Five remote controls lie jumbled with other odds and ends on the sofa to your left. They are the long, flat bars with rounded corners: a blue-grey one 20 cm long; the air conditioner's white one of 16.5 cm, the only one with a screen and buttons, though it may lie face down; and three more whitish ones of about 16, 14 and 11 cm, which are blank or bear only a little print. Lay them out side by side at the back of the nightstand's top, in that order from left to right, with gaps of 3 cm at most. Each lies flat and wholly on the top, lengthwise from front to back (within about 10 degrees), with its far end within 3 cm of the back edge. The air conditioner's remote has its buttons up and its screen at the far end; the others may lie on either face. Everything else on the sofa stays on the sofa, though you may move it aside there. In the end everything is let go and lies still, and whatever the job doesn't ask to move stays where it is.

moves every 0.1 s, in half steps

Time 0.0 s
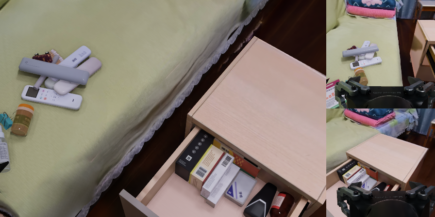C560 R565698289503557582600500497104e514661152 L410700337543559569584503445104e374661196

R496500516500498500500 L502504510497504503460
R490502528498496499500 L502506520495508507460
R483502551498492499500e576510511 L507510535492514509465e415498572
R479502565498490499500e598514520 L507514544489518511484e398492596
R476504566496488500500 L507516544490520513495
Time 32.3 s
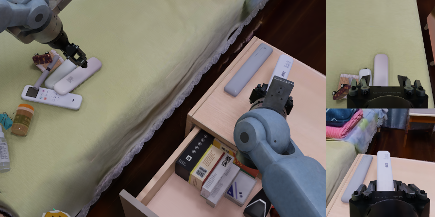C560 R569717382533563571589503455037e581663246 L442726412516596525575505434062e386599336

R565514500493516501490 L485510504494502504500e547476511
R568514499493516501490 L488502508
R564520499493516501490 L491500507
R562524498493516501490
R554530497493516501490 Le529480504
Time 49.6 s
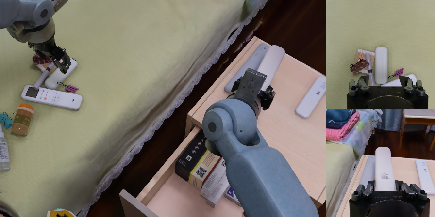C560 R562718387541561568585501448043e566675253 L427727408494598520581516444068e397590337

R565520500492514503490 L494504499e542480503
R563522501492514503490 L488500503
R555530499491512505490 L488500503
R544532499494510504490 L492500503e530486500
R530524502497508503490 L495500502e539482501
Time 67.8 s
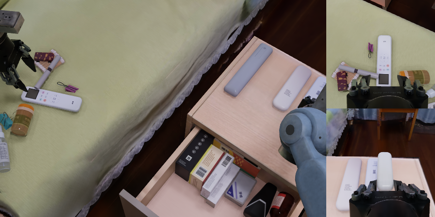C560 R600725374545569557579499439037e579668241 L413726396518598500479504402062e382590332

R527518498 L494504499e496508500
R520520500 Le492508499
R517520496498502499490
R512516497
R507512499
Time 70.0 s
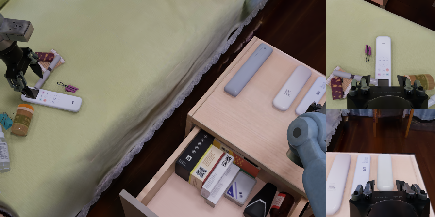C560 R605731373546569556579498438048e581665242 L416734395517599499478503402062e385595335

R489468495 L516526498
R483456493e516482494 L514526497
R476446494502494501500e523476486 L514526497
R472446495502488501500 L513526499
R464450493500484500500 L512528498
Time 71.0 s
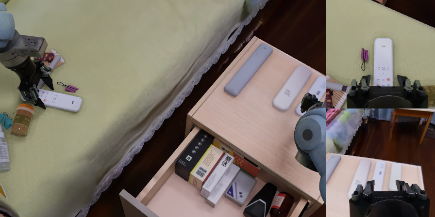C560 R593712370535569563588498453048e590654235 L420746394517599499478502402062e390604338

R479482498500492500500 L508504501
R478484501500492500500 L506504501
R483488499500494500500 L504504500e496508500
R486490498500494500500e511478500 L506502501
R487494499e512474503 L504502500
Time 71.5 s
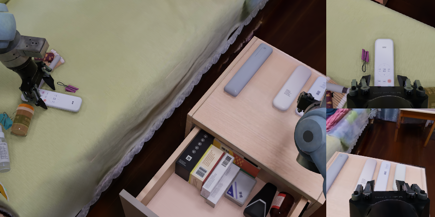C560 R590709370532569565591498458048e593650235 L421746394517599499478503403062e389605338

R489492500500496500500
R487492501
R487492499500496500500
R490496498
R496498498e506486501
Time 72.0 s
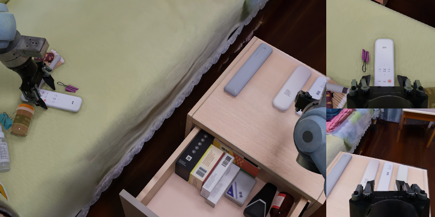C560 R588707370530569566592498460048e594647235 L421746395517599499478503403062e389605338

Re506488502
hold
hold
hold
R497500501499500502523 L501502498498500499460
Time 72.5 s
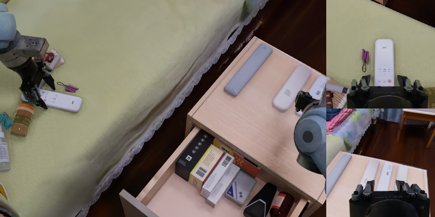C560 R588707370530569566592498460051e594646235 L421746395517599499478503402057e389605338

R497500501499500502523 L501502498498500499460
R500500500500500500517 L501502498500502500460
R500500500500500500505 L499504497500502500460
L499504497500500500460
L499504497500500500460
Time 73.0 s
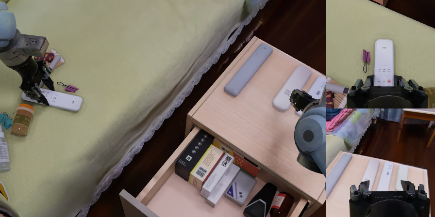C560 R588707370530570565592498460071e594646235 L421746395518598499478503403043e389604338

L500504496
R484500502501496498500 L500492496
R469500506501490498500 L500480496
R441500510503482499500 L504460500500504500490
R430498511503478499500 L508446506502506501490
R428498511501480498500 L510448507504508500490
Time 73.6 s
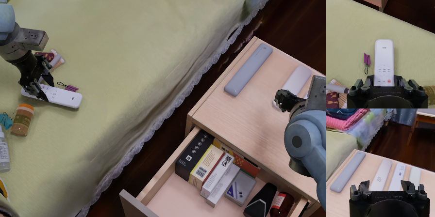C560 R577707372523568570596497472071e594646236 L423739395517598499475503403043e389599337

R430496511502480496500 L513454505504510500490
R425494514503478497500e501488518 L516460504504510502490
R423496513503478499500e502486520 L522460505504512502490
R453496508501486498500 L514474502502508501490
R453498508501486498500 L514478504503506499490
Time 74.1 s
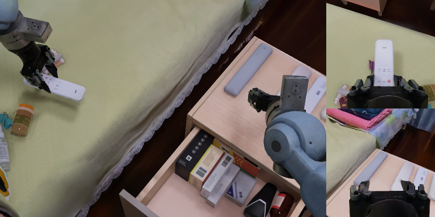C560 R562706375512566574599496487071e594645239 L426731396516599500468506406043e389593336

R438498513503480497500 L516478503502508501490
R422496515503476497500 L524472506504510500490
R454498506501486498500e500486520 L517480505503506499490e497490497
R453498508501488498500e501484522 L516482503502506501490
R441496512502482496500 L522480505504508502490
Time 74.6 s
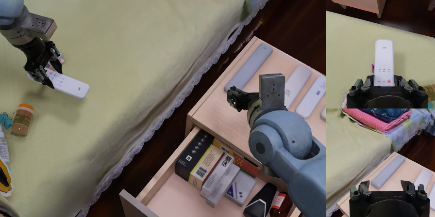C560 R547705377502565576600494503071e594644244 L430726396516599501462507408043e390590335

R422496515503476499500 L529474508504510500490
R456498507503486499500 L519480506
R457500508501488498500 L521482507503506499490
R441498512502482496500e496488531 L528482505502508501490
R429496513503478497500e493484536 L534478508504510502490
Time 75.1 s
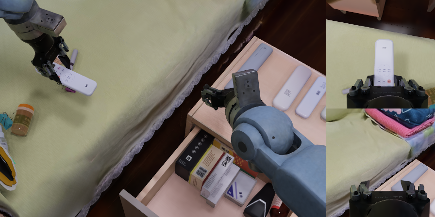C560 R531705380490563577598492519071e592643250 L436723397515599503456509411043e393588336

R435498514503480497500 L537476511504512500490
R433500515502480496500 L541474511504512500490
R456500512501486498500 L529482508504508500490
R463500510501488498500 L533482510504508500490
R453500513502486496500e493484532 L537482509504512502490
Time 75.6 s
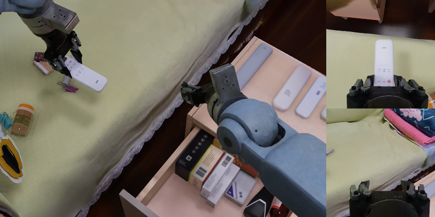C560 R518704383480562576594489533071e590642257 L444719399515599505448512415043e398586336

R436498512503482497500e489482541 L549478512506514501490
R440498514503480497500 L548478514506514501490
R444502515502482496500 L548480514506514501490
R443500517501482498500 L551482513506514501490
R444502515501482498500 L549484512504514500490
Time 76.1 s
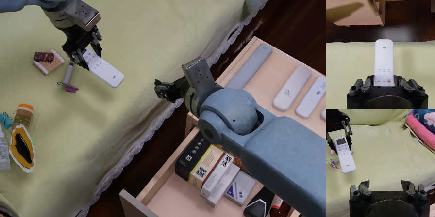C560 R501704386468562572586487549071e585639266 L456715402514599508438515423043e405585337

R447502517503484497500 L549486512504514500490e522506505
R445504516503482497500 L547488513506512501490e522508505
R443504517502482496500e478482543 L549488512504512500490
R448506521502484496500e475480544 L547488513504512502490
R447506523503482497500 L544488514506512502490
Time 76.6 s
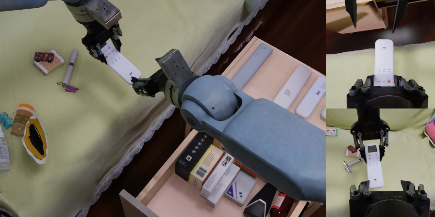C560 R486705390458561567577484562071e580637276 L468713405514599510430517431043e412586338

R462518527503486497500 L531492509504510500490
R474524530501492498500 L520494504503506499490
R485522524 L508496506
R491516522 L507496505e495508502
R492516518 L501496503e488508502
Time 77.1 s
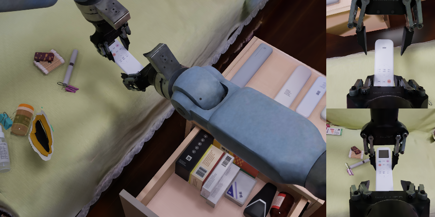C560 R480709396455561565573483566071e573638282 L472712405514598511427518434043e414587339

R490518513
R493516512
R493512510
R497508507
R495510507
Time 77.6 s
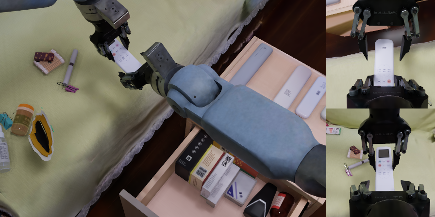C560 R478711399455561565573483566071e570639285 L472712405515598511427518434043e413588339

R494510508
R492510508e491496511
R498508506
R501504503
Le493508501
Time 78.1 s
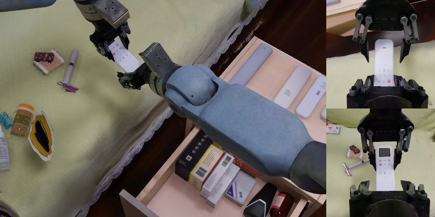C560 R477713400455561565573483566071e569639286 L472712406514598511427518434043e413588339

Le493508501
L503502499
L501504498
hold
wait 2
R500498500500498500460
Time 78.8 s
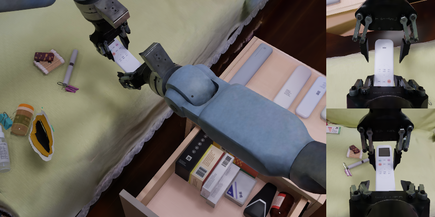C560 R477713400455561565573483566066e569639286 L472712406515598511427518434043e412588339

R498498499500498500460
R500500500500500500460
R500502500500500500460
R500502500500500500460
R500502500500500500460
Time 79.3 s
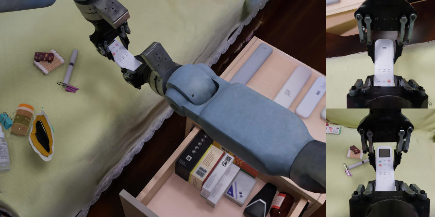C560 R477713400454561565573483567043e569639286 L472712406515598511427518434043e412588339

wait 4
L500500500500500500526
L500500500500500500526
L500500500500500500522
L501500498500500500507
hold
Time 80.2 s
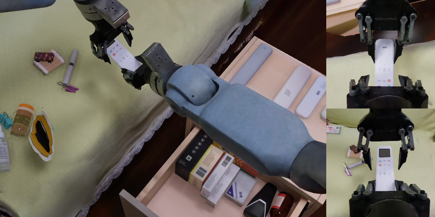C560 R477713400454561565573483567043e569639286 L472712406515598511427518434067e412588339

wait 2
L499492497
L499484497
R512500492 L494466498
R525504482 L491454496
R551506478499512502490 L486450498
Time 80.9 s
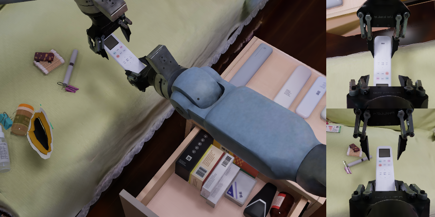C560 R482713398456561566574483565043e572639284 L471705405514598511427518434067e410584337

R564506477497520503490 L480452496
R544504479497516503490 L484468496
R546498489497520503490 L477474497
R558498492496528505490 L465474496
R551500493496522505490 L468478499
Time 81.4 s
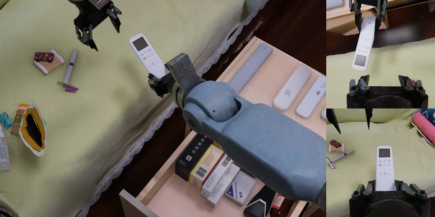C560 R496714395468562572586487550043e578641276 L465696405515598511428519433067e404578335

R546500494496524505490 L468480499
R562498498496530505490 L463480495
R549500497496522505490 L465482500
R551500498496524505490 L468482499e469496491
R563498501496530505490 L462480497e463496489
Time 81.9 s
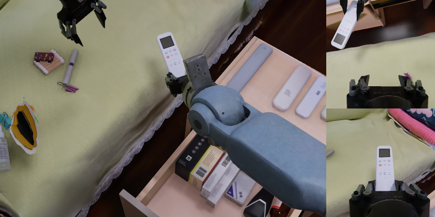C560 R510714395483564575595491529043e580644271 L456692405514598511428518433067e398575332

R552498500497522503490 L470482498
R551498502497524503490 L472484499
R564496503494530504490 L464484498
R548498501496522505490 L468488499
R549496503498522504490 L481492498
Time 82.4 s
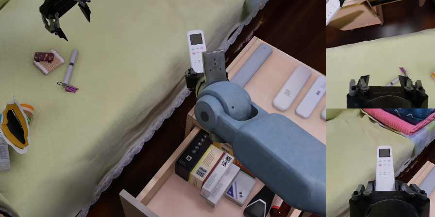C560 R524713395497566575600495508043e581645269 L450688405515598512428519433067e391574330

R559502504496528505490e501496503 L484494496
R569500507494530504490e500494504 L487496499
R570498508495530502490 L494500499
R567502507497530503490
R564508503496530505490
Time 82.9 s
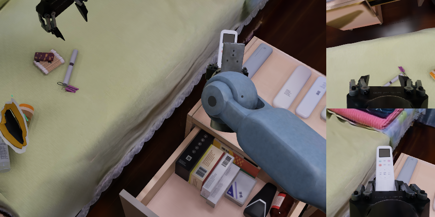C560 R540713396514570570598498482043e580646270 L448687405515598511428519433067e390573329

R564514503496530505490
R565512506496530505490
R564520503494530504490
R564522503496530505490
R560530502496528505490
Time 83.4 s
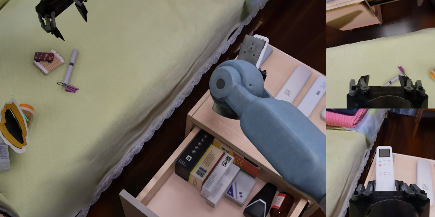C560 R555717397529573562590501457043e577649272 L448687405515598511428518434067e390573329

R559534499495528502490
R551540498495528502490
R540540498496526505490
R532532496497520503490e475522509
R525528498497512501490e484520502
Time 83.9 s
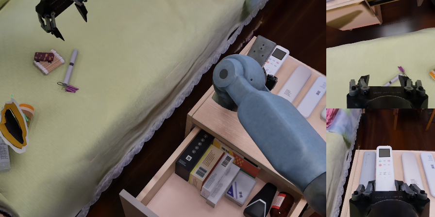C560 R565725397539576553580501440043e571653275 L448687405515598511428518434067e390573329

R517528496497506501490
R515524496
R512518498
R507516499
R508516497500502500490
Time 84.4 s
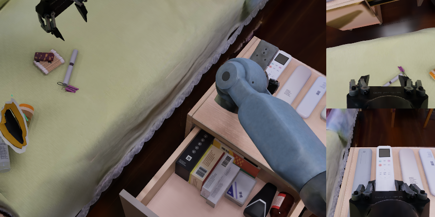C560 R567730397539576552579501439043e570654276 L448687405515598511428518434067e390573329

R508514497
R505516498
R505516498
R503512497
R503506497
